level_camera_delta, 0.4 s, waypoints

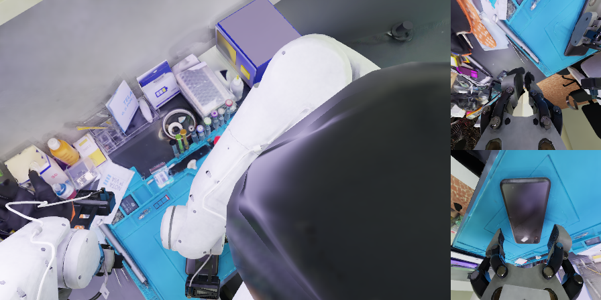R -52 873 64, 0 100 0, -100 0 6, 95. L -231 762 13, 0 100 0, 100 0 -6, 0. Camera 906, 0 95 30, 100 0 0

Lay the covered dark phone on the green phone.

R500518498500500500501 L500500500
